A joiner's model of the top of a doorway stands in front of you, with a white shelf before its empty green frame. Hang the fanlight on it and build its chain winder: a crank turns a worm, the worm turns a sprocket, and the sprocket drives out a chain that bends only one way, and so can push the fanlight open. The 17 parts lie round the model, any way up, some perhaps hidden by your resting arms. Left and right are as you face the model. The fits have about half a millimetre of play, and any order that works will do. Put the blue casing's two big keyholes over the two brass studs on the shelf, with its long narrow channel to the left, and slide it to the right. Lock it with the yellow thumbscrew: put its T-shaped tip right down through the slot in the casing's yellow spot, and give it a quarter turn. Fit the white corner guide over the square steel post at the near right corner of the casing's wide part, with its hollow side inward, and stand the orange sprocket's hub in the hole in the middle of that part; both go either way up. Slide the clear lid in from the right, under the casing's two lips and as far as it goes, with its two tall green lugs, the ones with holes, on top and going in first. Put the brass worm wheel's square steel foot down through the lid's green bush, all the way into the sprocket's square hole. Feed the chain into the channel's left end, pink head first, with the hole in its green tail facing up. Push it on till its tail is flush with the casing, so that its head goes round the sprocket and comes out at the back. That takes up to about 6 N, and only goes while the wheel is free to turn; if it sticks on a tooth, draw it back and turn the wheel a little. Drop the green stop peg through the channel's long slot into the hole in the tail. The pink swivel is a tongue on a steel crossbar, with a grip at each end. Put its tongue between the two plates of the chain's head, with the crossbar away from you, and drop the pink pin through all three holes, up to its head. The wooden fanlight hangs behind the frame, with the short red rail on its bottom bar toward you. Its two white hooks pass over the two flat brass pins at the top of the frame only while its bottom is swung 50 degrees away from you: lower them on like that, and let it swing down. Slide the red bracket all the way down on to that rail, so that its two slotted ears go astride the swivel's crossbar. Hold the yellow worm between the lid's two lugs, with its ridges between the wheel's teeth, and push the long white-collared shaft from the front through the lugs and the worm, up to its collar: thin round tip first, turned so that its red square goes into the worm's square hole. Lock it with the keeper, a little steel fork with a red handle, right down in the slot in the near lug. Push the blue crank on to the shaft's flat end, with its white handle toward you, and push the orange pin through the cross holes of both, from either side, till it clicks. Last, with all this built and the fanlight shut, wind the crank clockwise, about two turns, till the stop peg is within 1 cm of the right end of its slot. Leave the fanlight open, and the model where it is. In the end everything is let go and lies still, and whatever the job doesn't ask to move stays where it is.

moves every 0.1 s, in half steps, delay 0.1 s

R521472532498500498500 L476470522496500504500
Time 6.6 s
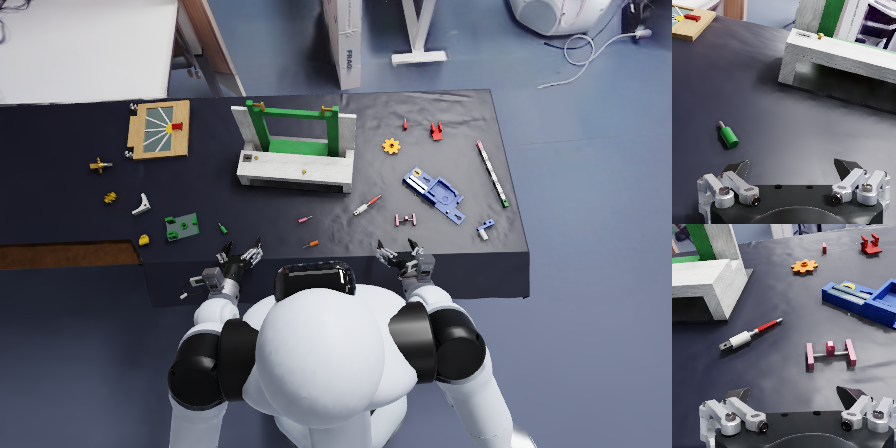C570 R536784343484565575599515508090e585729205 L425788344507552585597477507090e418737193

R542446562496500496500 L452440542491500507500
R558420588503500492500e600526612 L438408563495500510500e427532568
R556420586503500492500e656480639 L438410561495500510500e378506579
R557422584501496488500 L440412559495502512500
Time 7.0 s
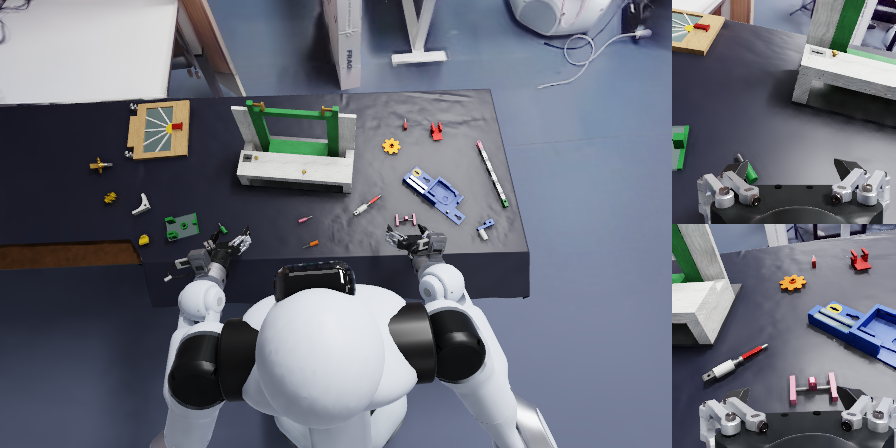C570 R544775353486568572599514507090e594733218 L416778351505559581598481509090e408739201

R555424583501498490500 L441416557495502512500
R559426584501500490500e595434619 L441416557493502511500e338408600
R559428582499500492500e584416610 L439418557493502511500e360394600
R563428584501500490500 L434418558493500511500
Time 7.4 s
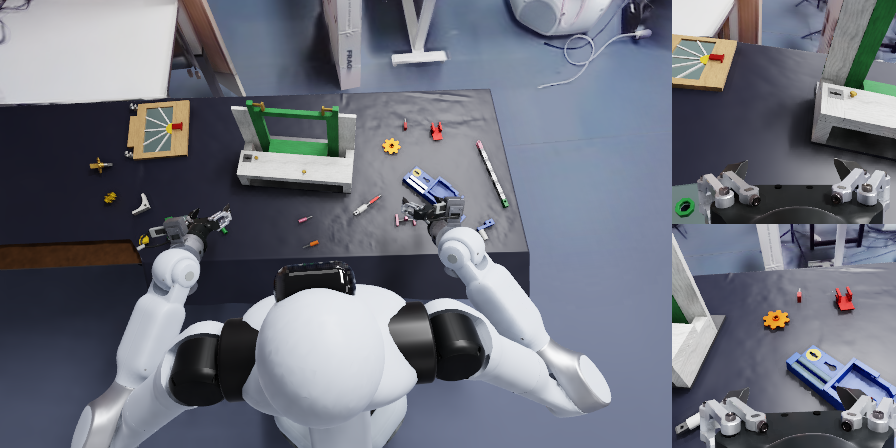C570 R555759371488570570599509509090e619720246 L403759363502564577599487508090e375723222

R564428586501500490500 L433420556491500511500
R561430582499500492500e549392581 L432418558493500511500e424374579
R563426582499502492500e543372574 L430418558493498511500e439362573
R561428582499502492500 L433422556491498511500
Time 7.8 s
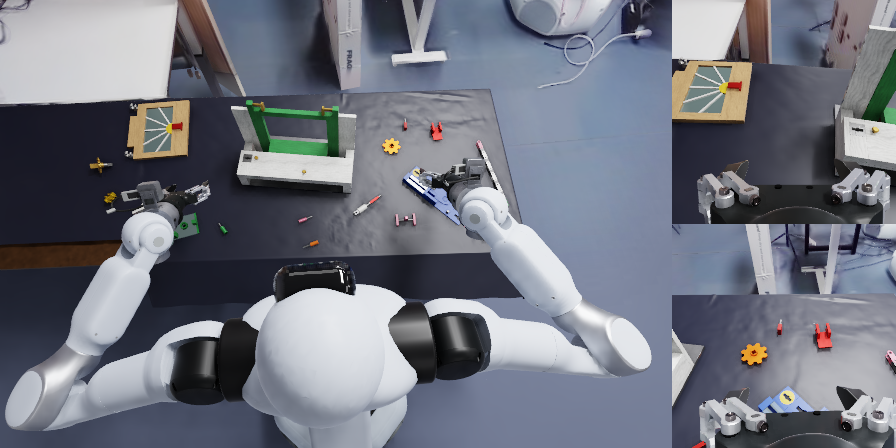C570 R564747385490572569599504509090e628703261 L393746373499569572599493508090e359703237

R563428582499500492500 L431422556491498511500
R553470537487502493500 L451470510481498506500
R541508494476502494500e500418524 L469520463472498503500e501426514
R522534460472500495500 L495546443470500499500e505428507
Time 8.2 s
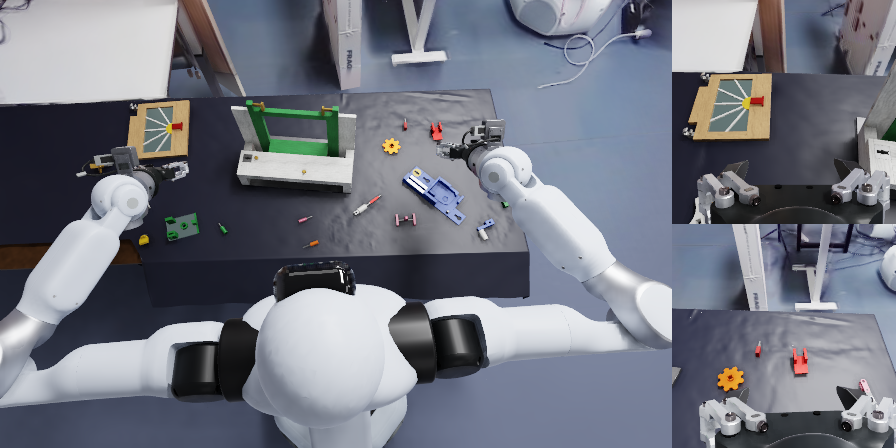C570 R574738395493577564600501509090e632678271 L384736378495577564600498509090e354673247

R517534451474502496500 L495536447474500500500
R513534449476500496500e487408505 L497532449478500500500
R507520469486500497500e485422507 L497520470486500499500e513434509
R510514475488502497500 L500514474488500499500e517430512
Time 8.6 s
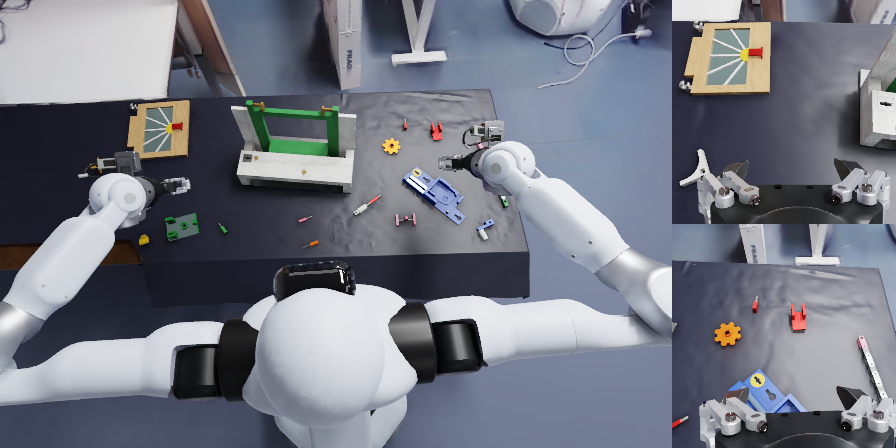C570 R576744385495586550600500509090e630663273 L384743368497586550600498509090e355661249

R505516470488500499500 L497516472488498501500
R507516472488500499500e481438508 L499518470488498501500
R504510478490500499500e475422512 L500514474490500501500e521440514
R510508483492500495500 L500512480492502499500e527428517
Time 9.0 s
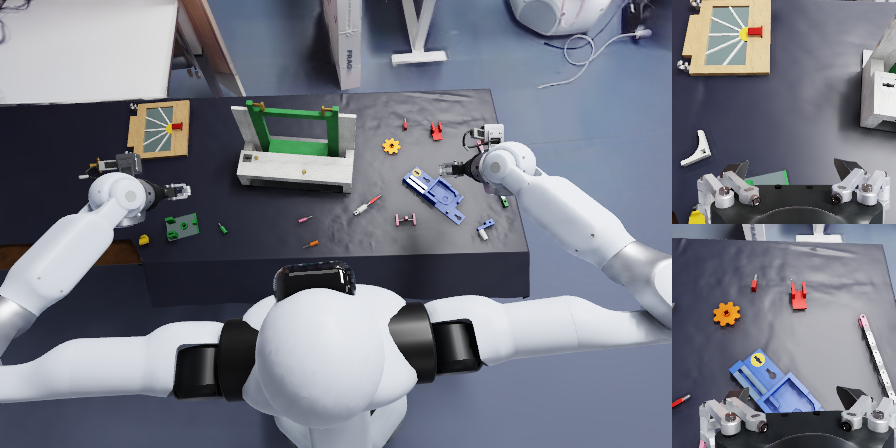C570 R577747380495591542600501510090e627652274 L385746362497590543600498510090e358650251

R505510484492500497500 L496512482492500501500
R503508486494500499500e475446512 L495512484492498501500
R503506488496500500500e467432513 L499508488e525450516
R509508485494502497500 L499506488496500500500e530438519
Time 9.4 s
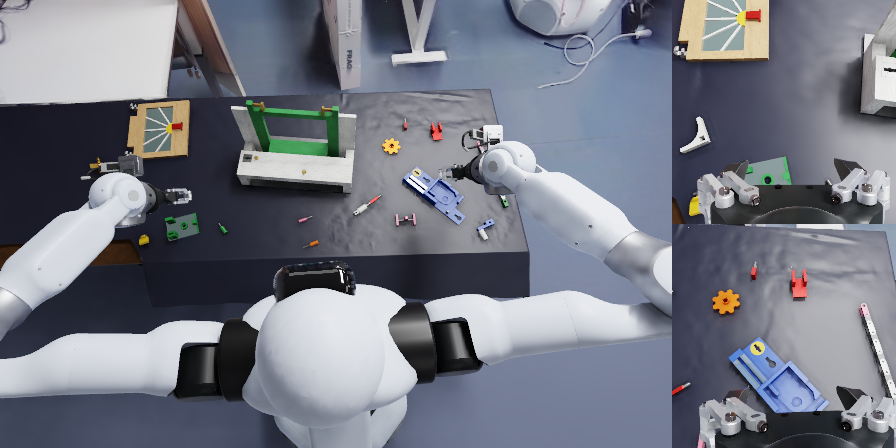C570 R577748377496592539600500510090e623642276 L385747360498592540600498510090e362641253

R505508486494502497500 L495508484494500501500
R503504494e481468510 L497508490
Re483472508 L498504496e509486507
Le507486507
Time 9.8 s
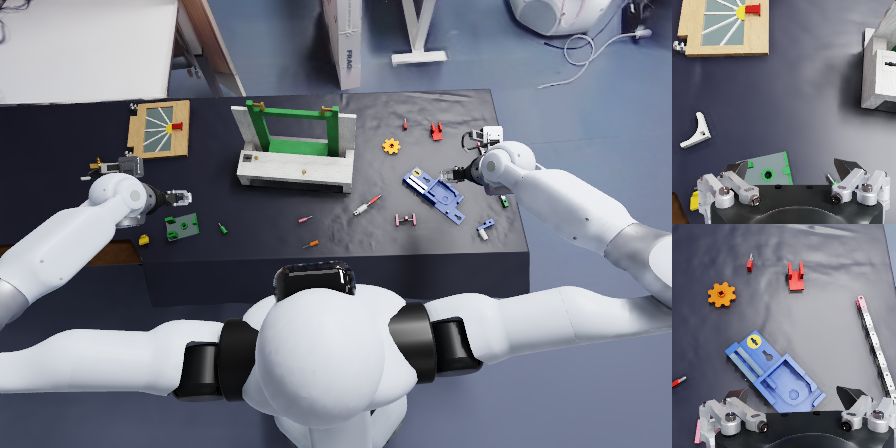C570 R577749375497593537600500509090e620637278 L384748358497593538600499509090e365635255

hold
L500504498
hold
hold
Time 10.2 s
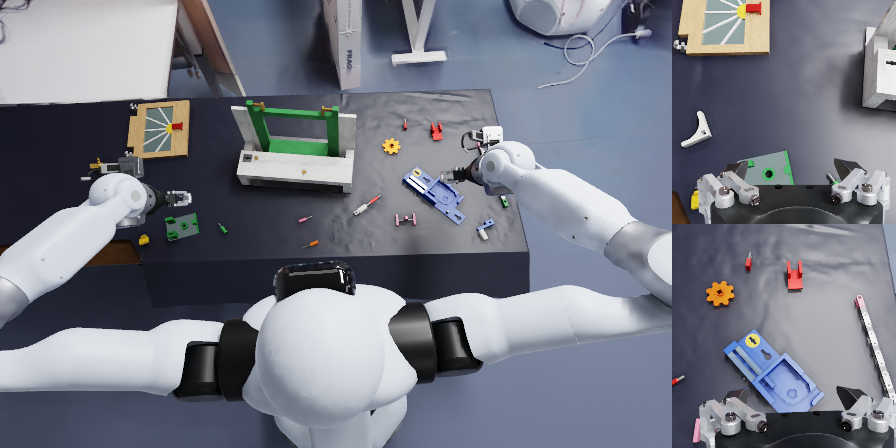C570 R578750375497593536600500509090e620636278 L384748358497593537600499510090e366633256

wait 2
R500518502504484504500
R500536504509470509500
R504554502511470513500e517528490
R503556506511470511500e501506508
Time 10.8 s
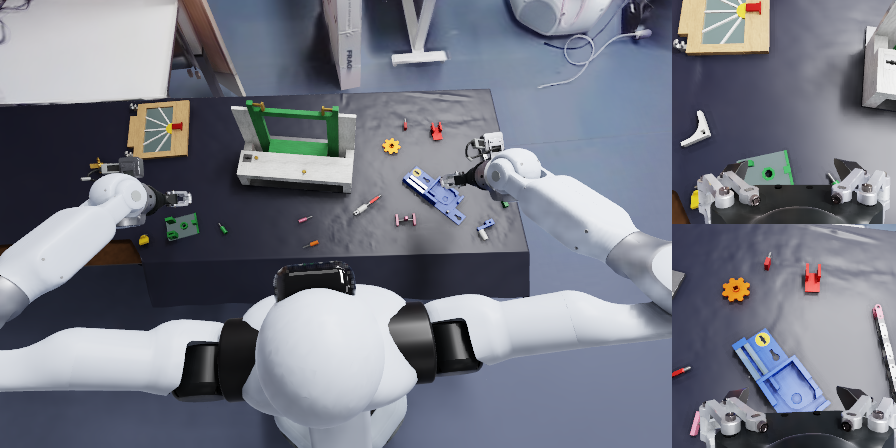C570 R576754376487591540597503524090e623642275 L384748358497593537600499510090e366633256

R512562503511468507500
R510566505513470509500
R510568505515472509500
R509562507515472507500
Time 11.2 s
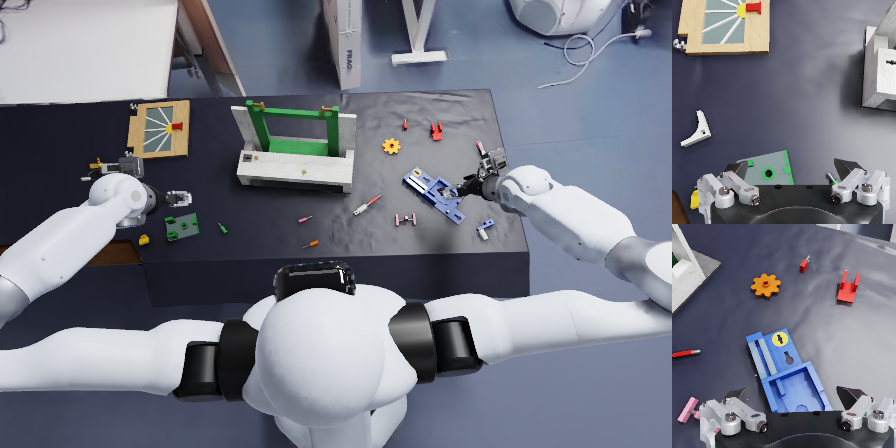C570 R576766377470585544588506547090e625648277 L384748358497593537600499510090e366633256

R510540505508484505500
R509532507510488505500
R503528512514484505500
R506536503510486505500
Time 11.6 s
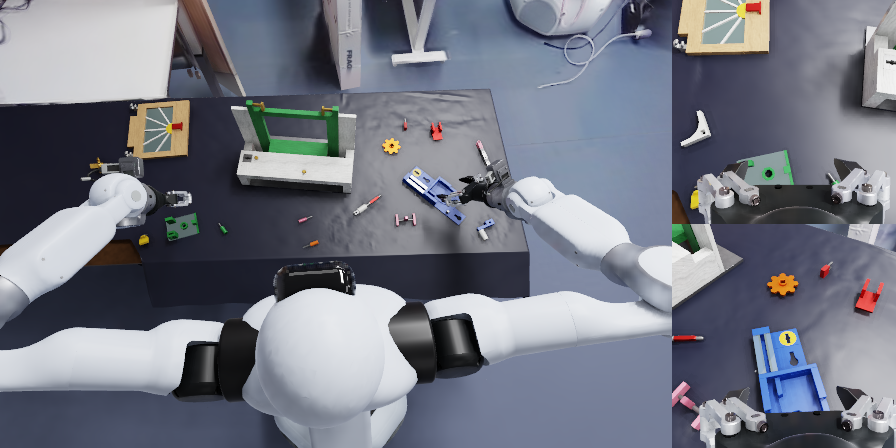C570 R577776378459579546578505562090e628658277 L384748358497593537600499510090e366633256

R505522507508490503500
R505518507508492503500
R503514506508490503500
R506516505508492503500
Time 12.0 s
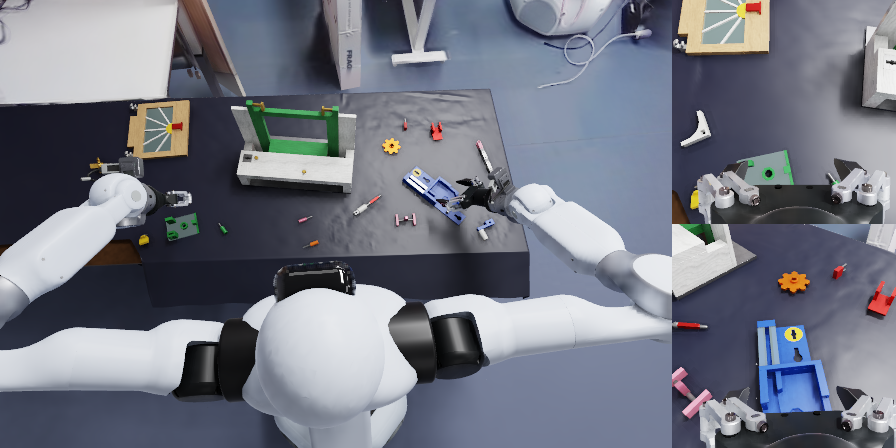C570 R576780378453575546573503569090e630667276 L384748358497593537600499510090e366633256

R505512509508492503500
R506514505508492503500
R505512509508494503500
R506510505504496500500
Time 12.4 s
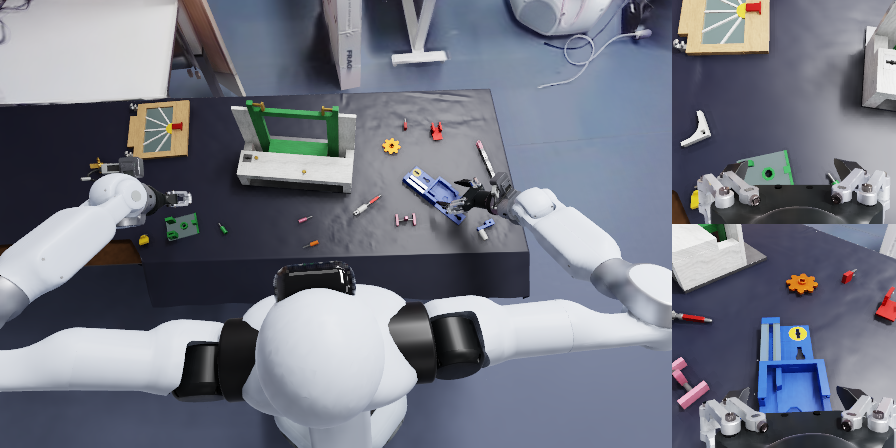C570 R577783379449572547568501573090e631673274 L384748358497593537600499510090e366633256

R506502505
R504498504
R504500502
R504500502
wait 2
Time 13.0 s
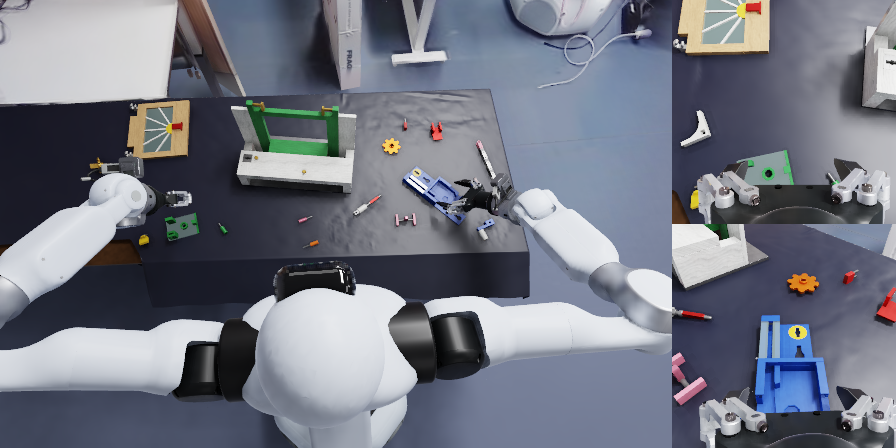C570 R577783379448571547568500574090e632678272 L384748358497593537600499510090e366633256

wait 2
R489512509
R480522516
R476516522
R486504521
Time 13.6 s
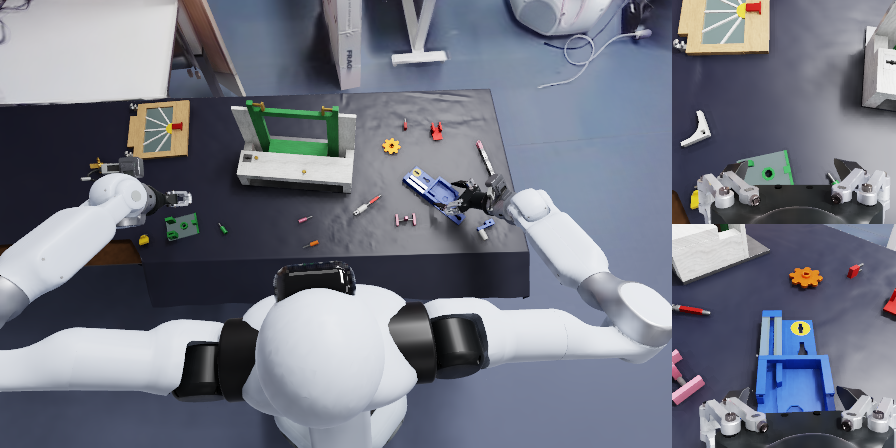C570 R574787381449572547568500574090e631690268 L384748358497593537600499510090e366633256

R491508513
R491512509
R491510507
R491508507
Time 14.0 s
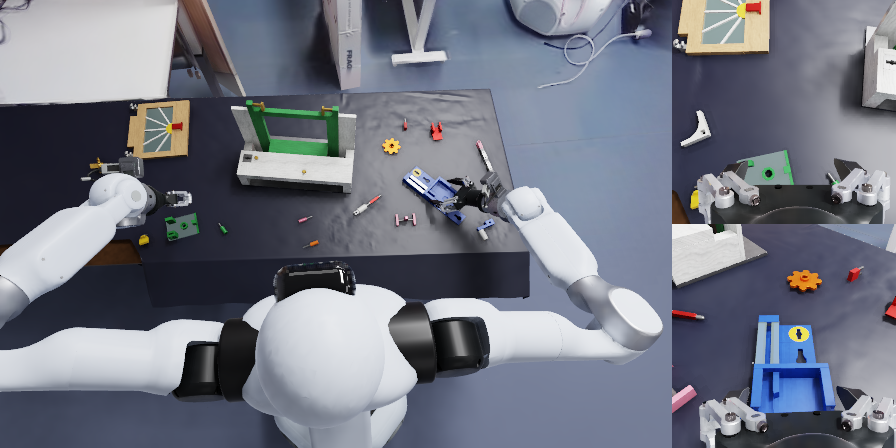C570 R572789383449571547568500574090e630698268 L384748358497593537600499510090e366633256

R496506504
R494508503
R493508505
R493508505
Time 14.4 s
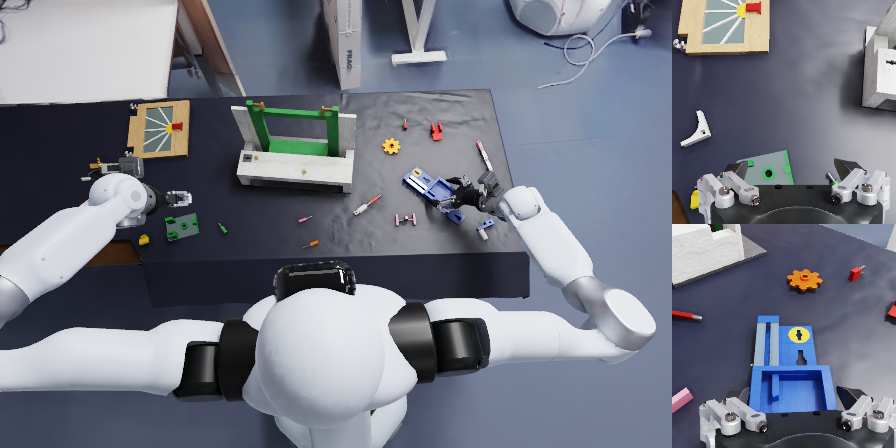C570 R572790384449571547568500574090e629700268 L384748358497593537600499510090e366633256

R498504504
hold
hold
hold
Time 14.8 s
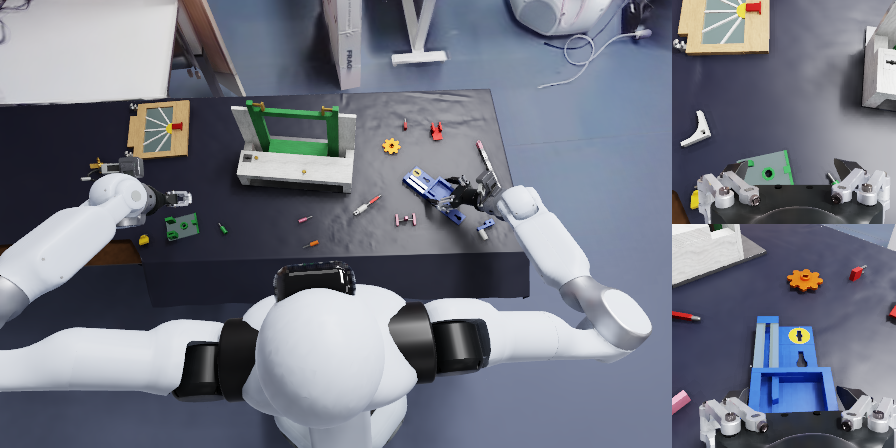C570 R571791385449571548568500574090e629702269 L384748358497593537600499510090e366633256

R500500500500500500460
R500500500500500500460
R500500500500500500460
R500500500500500500460
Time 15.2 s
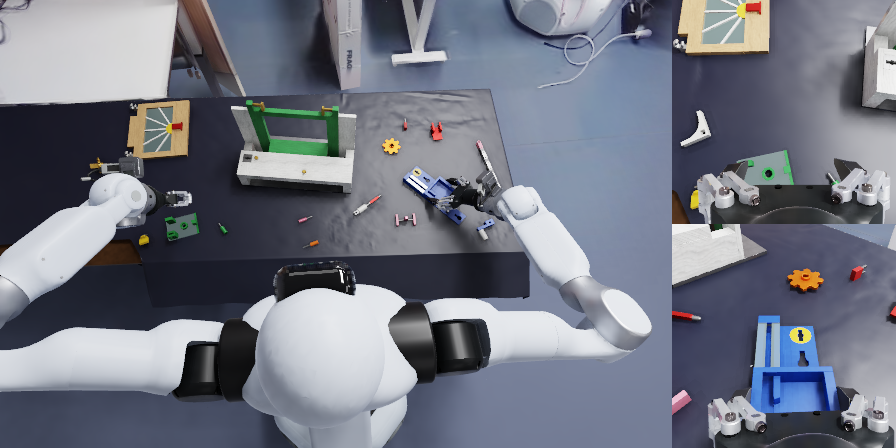C570 R571791385449571547568500574080e629702269 L384748358497593537600499510090e366633256

R500500500500500500460
R500484500
R500468500
R500448502
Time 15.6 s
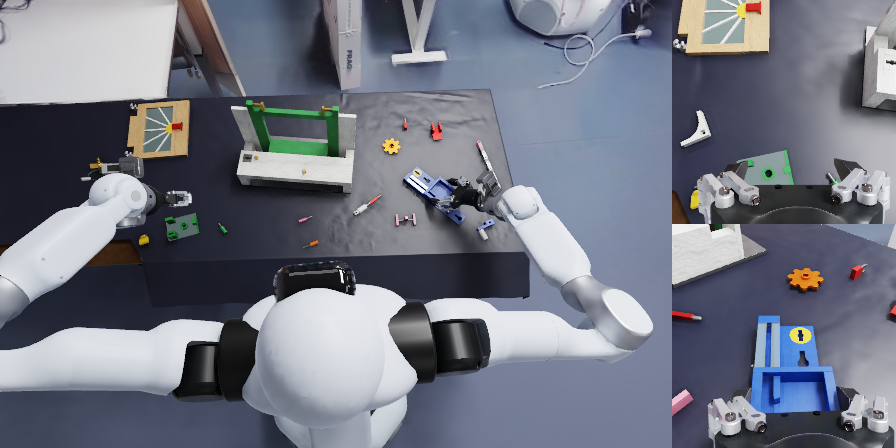C570 R571790384449572547568501573080e629700269 L384748358497593537600499510090e366633256

R498438502
R496460502
R496484502
R496498498
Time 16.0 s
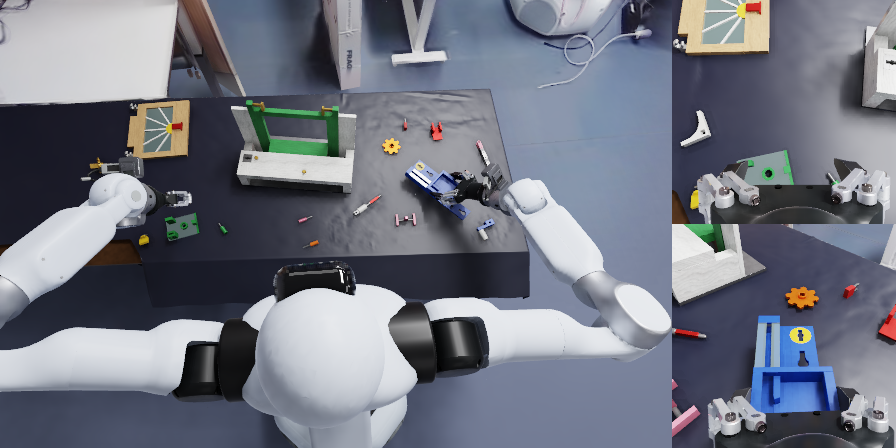C570 R571781385449572547568500573080e631692269 L384748358497593537600499510090e366633256

R496498500
R496496502
R498496502
R498496500
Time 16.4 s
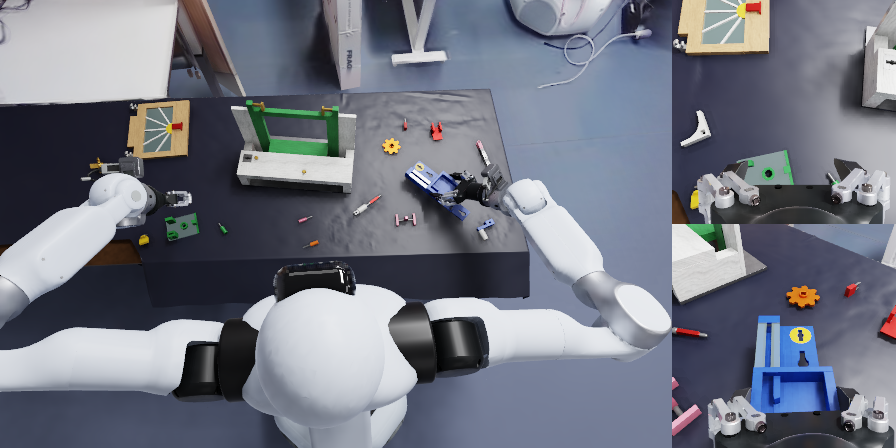C570 R571782385449572547568500573080e631692269 L384748358497593537600499510090e366633256

hold
hold
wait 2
R476484504500496498490 L512498505501502490500
R449468505500490498490 L525498512500506480500
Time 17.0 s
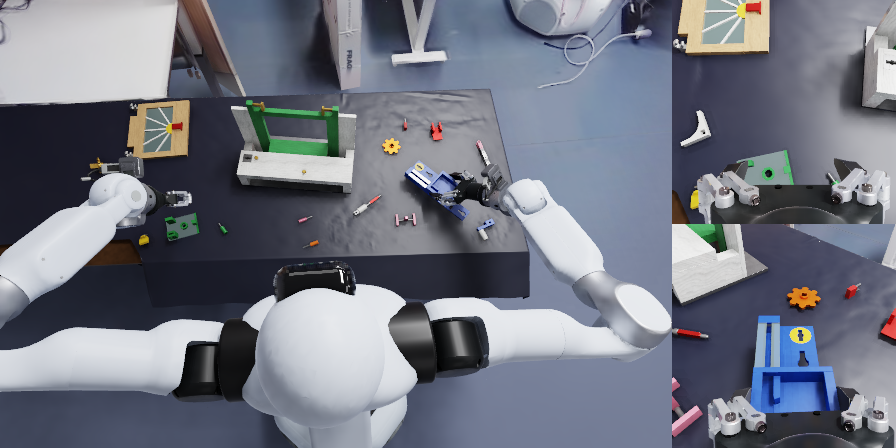C570 R570781385449572547567499574080e631693269 L386748358500593537600496509090e366633256

R431456508500488500490 L523498516502506478500e507490509
R433462508500490500490 L524498520502504478500e514478519
R429464508500488502490 L521504514500504480500
R429468506500488500490 L525504516500506478500
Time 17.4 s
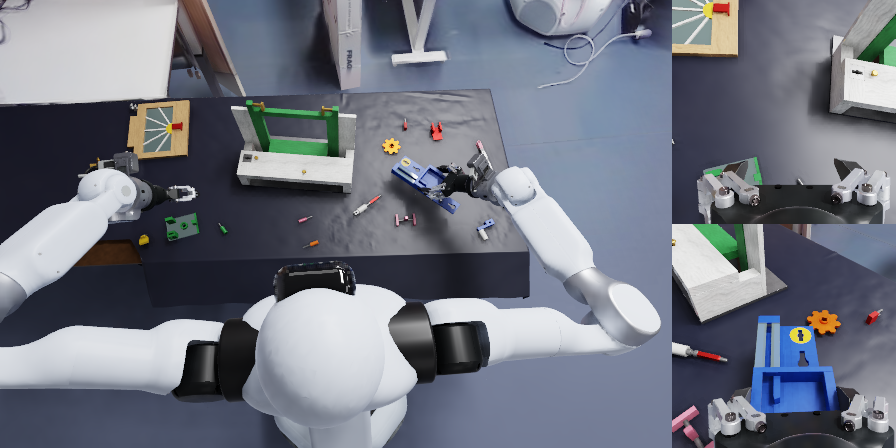C570 R559774386446573543562499579080e629699272 L391748361516591538598481505090e366632258

R429470509500490500490 L530500521500506478500e508492527
R425472507500490500490 L532498523502504478500e517478538
R425474507500490502490e486526539 L528502521500504480500
R425476507500490502490e486520543 L530504519500506478500
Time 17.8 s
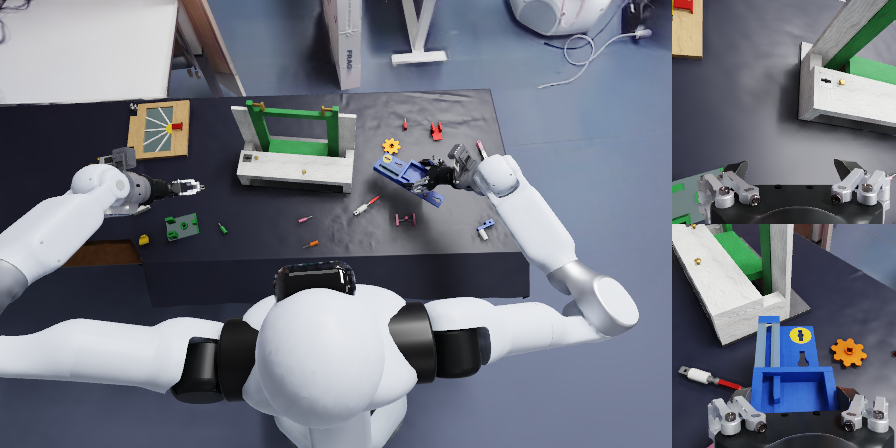C570 R543767388443573538555500583080e626708279 L399748366534586537593463500090e367633264

R427482507500490500490 L532502521500506478500e506500539
R425484505500490500490 L534502521500506478500e516488548
R425484505500490500490 L528502521500506482500
R425484507500490500490e490478559 L530504519500506480500
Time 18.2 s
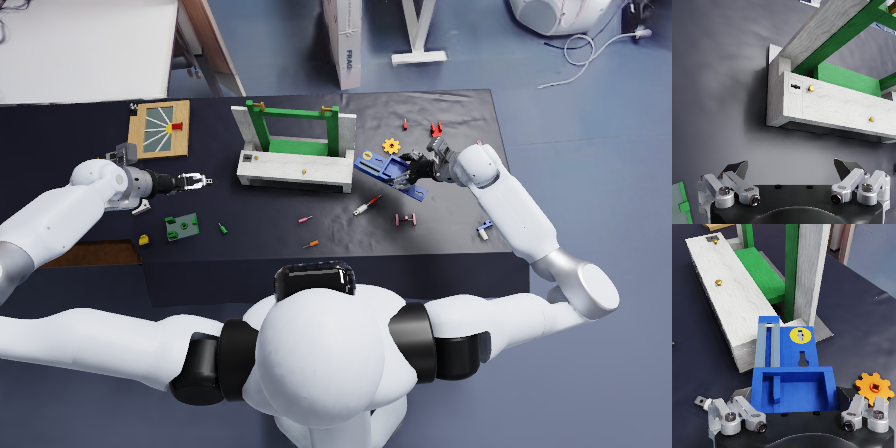C570 R530765389441573535551500586080e623711287 L406748370548580536586450496090e368633270

R427486507500490500490 L532502521500506478500e512504549
R429490508500490498490 L530504519498506478500e519498558
R427494507500490498490 L524506518498506480500
R429496506498490498490 L526504519500504480500
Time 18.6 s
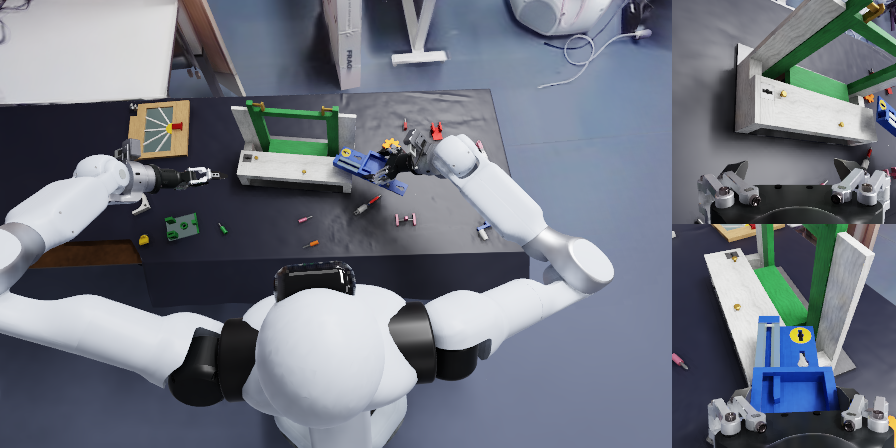C570 R513761391439573531544499590080e619706300 L415748374564570533575435491090e370636281

R429496508498490500490 L524502518500506480500e514514549
R431496510500490500490 L525502516500506478500e519512558
R431498510500492500490 L519506516498506480500
R429498508500492500490e464480559 L509508507497504488500
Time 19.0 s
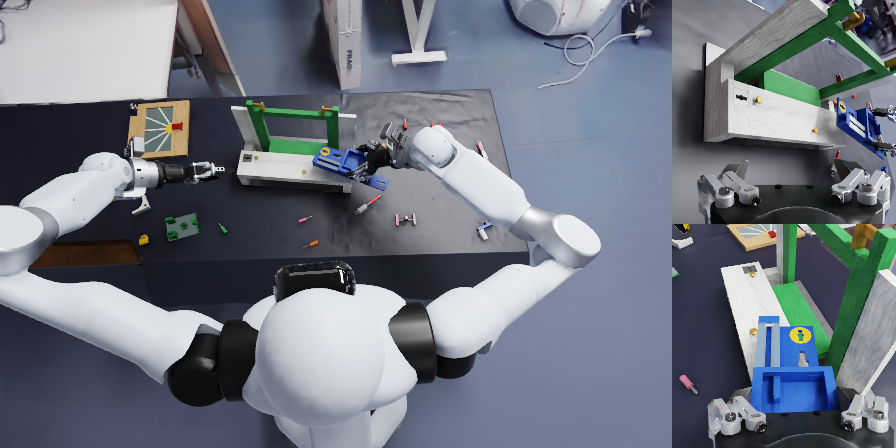C570 R499760392437573526538500593080e613703312 L421747378576558529563423488090e371639289

R429498508500490498490e460480559 L500506504
R431500510500490498490 Le520482518
R431502512500492500490 Le526476522
R431504510500492500490 L496504498
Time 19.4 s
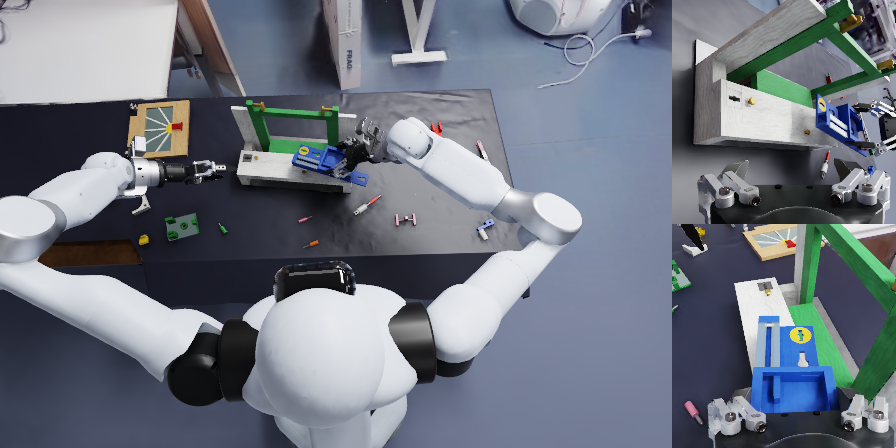C570 R486759393435573522532500595080e606701322 L421748378577557529562422488090e373640293

R429502509500492500490e451478552
R429502509500490500490e449470554
R433504512500490498490 Le524480520
R433508512500492500490 Le528478523
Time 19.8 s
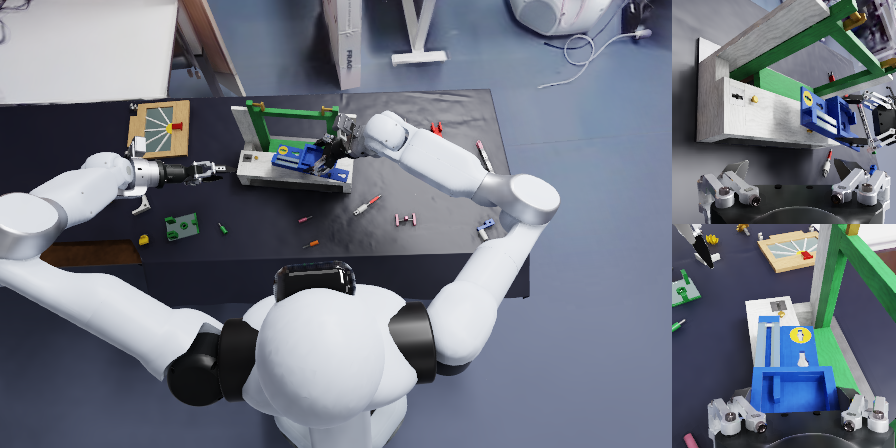C570 R471759395433572518526500597080e596699332 L421748378577557529562422488090e374639294

R431508512500490500490 L496502498
R431510510500490500490e438472544
R431506512500490500490e436464542
R440512515500490498490 Le522484518
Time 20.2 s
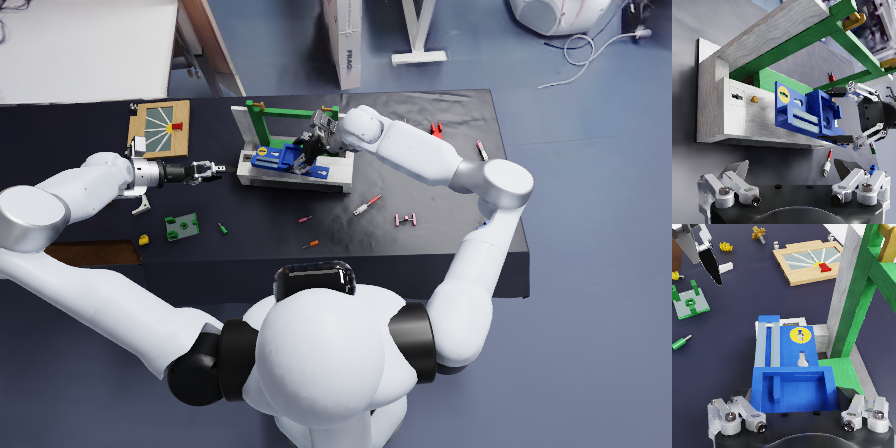C570 R456761396432572512518500598080e584697340 L421748378577557528562422488090e377637297

R445512513500490500490 Le526484520
R455512510502492500490 L500504498
R465510509502494500490e462478519
R473508508e466474517
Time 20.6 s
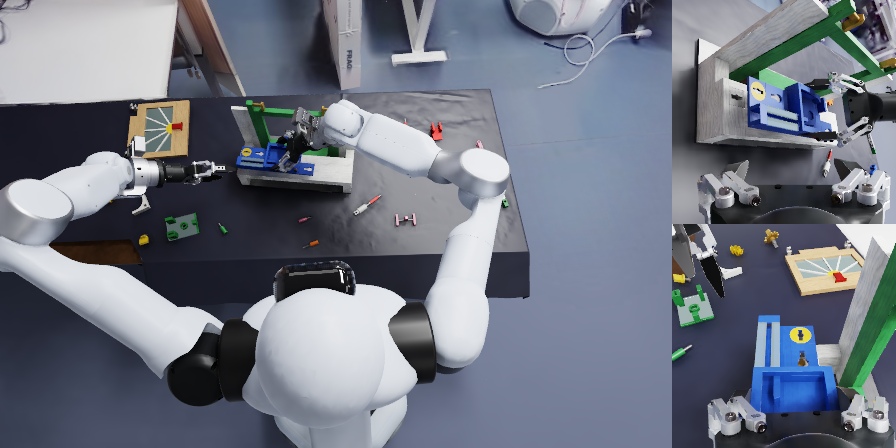C570 R445762397430571508511500599080e574695345 L421748378577557528562423488090e379635299

R487506509
R495512506 Le521488516
R496516502500498500490 Le521488516
R496518500e487488505 L498504498
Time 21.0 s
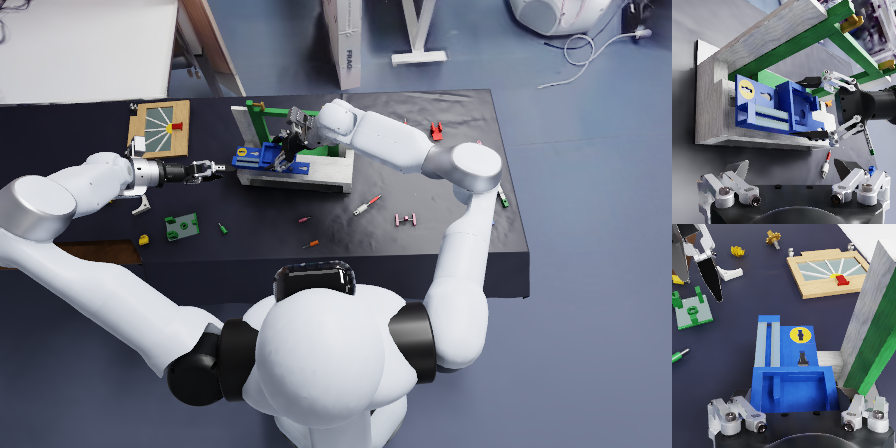C570 R442764398430571507510499600080e570692347 L421748378577557528562423488090e381635300

R496518500e487484507
R498516504
R498516504
R498514502 Le517490512
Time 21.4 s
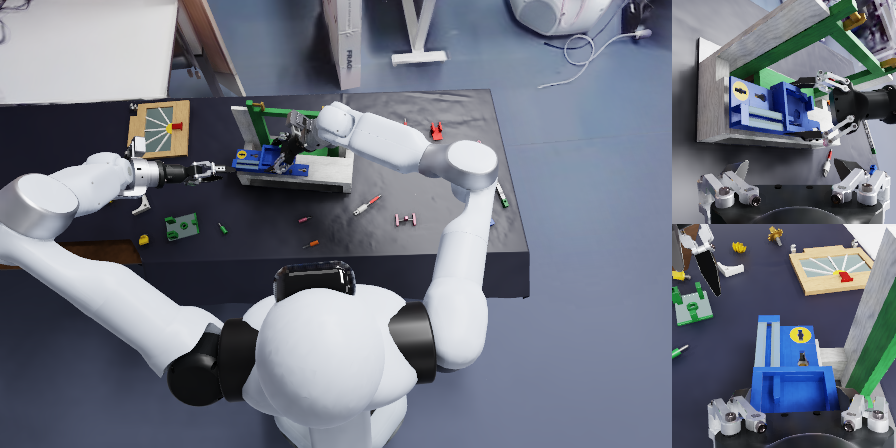C570 R441767398430571507510500600080e569691347 L421748378577557528562422488090e381634301

R500510500 Le515492509
R500504500e494492503
Re494490503
hold
